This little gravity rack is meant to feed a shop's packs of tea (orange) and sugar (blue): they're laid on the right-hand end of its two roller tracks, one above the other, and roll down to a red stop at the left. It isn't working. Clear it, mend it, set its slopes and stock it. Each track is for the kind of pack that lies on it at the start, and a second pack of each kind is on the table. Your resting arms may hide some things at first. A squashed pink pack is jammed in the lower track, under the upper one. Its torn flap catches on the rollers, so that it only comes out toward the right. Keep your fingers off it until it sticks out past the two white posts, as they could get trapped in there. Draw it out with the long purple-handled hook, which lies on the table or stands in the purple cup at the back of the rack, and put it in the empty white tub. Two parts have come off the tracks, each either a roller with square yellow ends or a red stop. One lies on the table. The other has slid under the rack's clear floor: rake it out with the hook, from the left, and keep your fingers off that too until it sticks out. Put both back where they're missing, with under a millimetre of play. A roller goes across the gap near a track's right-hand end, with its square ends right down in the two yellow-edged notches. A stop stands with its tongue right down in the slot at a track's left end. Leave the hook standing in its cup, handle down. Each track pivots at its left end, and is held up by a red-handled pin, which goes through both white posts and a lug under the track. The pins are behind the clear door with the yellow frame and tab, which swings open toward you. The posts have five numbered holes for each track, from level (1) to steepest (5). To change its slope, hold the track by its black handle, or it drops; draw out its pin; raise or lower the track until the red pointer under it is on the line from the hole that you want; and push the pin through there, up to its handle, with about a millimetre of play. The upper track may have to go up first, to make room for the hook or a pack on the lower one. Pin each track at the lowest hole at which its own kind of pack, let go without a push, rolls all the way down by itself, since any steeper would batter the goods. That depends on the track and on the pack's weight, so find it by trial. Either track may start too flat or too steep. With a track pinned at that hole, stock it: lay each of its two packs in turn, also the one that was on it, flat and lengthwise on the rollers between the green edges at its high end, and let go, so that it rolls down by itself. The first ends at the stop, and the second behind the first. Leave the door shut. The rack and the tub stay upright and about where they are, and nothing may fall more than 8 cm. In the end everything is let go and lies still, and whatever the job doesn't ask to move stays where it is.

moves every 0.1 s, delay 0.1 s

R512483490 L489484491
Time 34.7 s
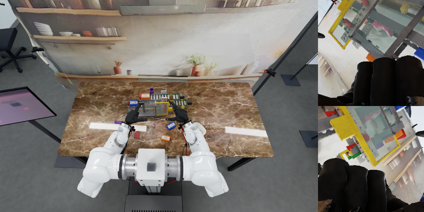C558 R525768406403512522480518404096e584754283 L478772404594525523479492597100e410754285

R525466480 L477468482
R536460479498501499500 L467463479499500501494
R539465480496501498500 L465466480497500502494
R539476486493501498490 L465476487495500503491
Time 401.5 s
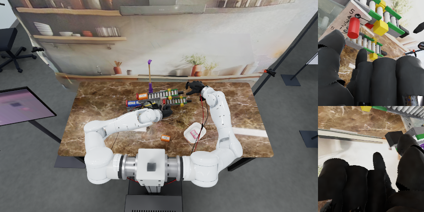C558 R560750438420559503494496400035e603731324 L515766417487547587598517506033e413730351

R514497484497505501505 L497501494497497493500
R519497478494508503505 L495500492495495491500
R525496474493510503500 L494501490494495490500
R514498483496506501500 L497500494497497494500
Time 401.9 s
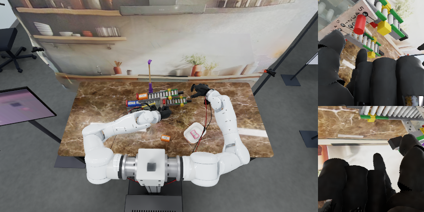C558 R568748430418557508483488402039e609729315 L514766414488555583599506510033e410733347

R513500482496504502505 L495501495497497494500
R517500475494506505505 L494500493496496490500
R524500472492508504500 L492501492495495489500
R514501482495505502500 L496501494497497494500
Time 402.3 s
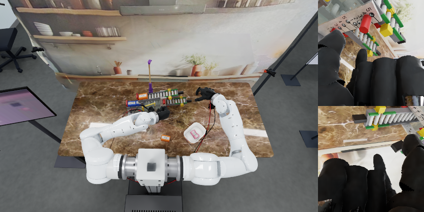C558 R575747421416553511475480405043e614725306 L511766411491561579599495515033e407735343

R513501481495504503505 L495500495497496494500
R516501474493505506505 L494499493495495491500
R522502471493507505500 L491500492495495490500
R513503481496504503500 L494500495497497494500
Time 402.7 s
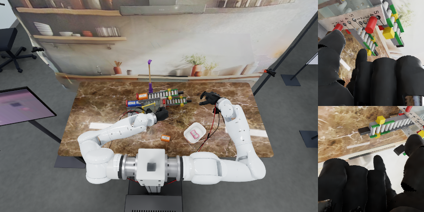C558 R582747412413548513470470409046e617721297 L509766409493567574597486522033e405737338

R513503480495503504500 L493501495496497493500
R517503474494504507500 L492500493495495489500
R518503475494505505500 L490501493495495490500
R517504476495504506500 L489501491494494489500
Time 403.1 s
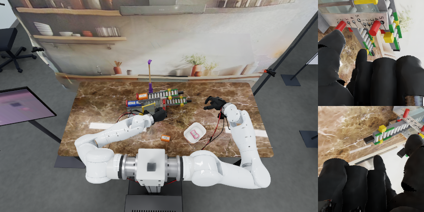C558 R588748403411543514468462413046e617720287 L506767406498572569593476528033e401739333

R518503474496503507500 L486499490493493486500
R518504477496503506500 L484501489492493485500
R515503482497503505500 L484501489492493485500
R510502487498502504500 L483501490492492484500
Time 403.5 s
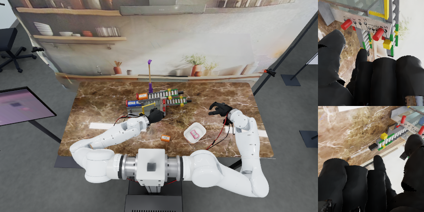C558 R593748394408537515468456416046e615723281 L501766403506579561584463540033e396739326

R508502490498501504500 L483501490492492484500
R504501495 L482502491492493485505
R502501498 L483502491492493485505
R499501499 L482502492492492485500
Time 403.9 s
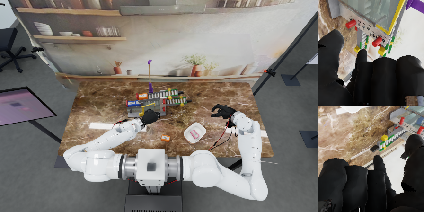C558 R596749391407534516469453417046e614724278 L493766399521584551567450555037e390738317

L482502492492492485500
L481503493492493485500
L481503494492493485500
L481504495492492485500
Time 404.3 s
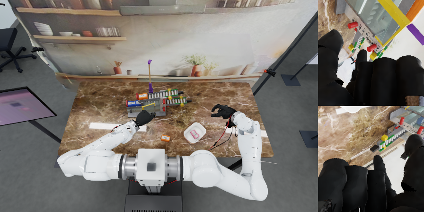C558 R596749391407534516469453417046e614724278 L486767397535583543548445568037e386735309

L481504494493492485500
L481505495492493486500
L481506496492493486500
L480506498492492485500
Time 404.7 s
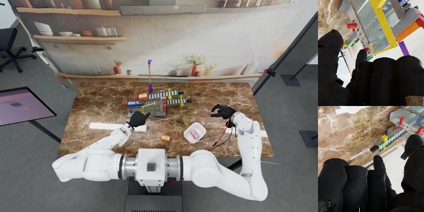C558 R595749391407533516469453417046e614724278 L479768395549579537527445579037e383733303

L480508498492492485500
L480508499492492486500
L481509499492493486500
L482510501492493485500e504504485
